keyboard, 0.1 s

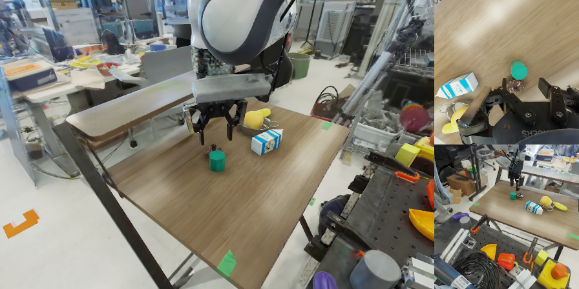R -1 315 463, 0 100 1, -96 0 -28, 64. Camera 401, 0 58 81, 100 -1 0

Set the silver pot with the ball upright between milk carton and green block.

> d9 r2 w12 q2 x40
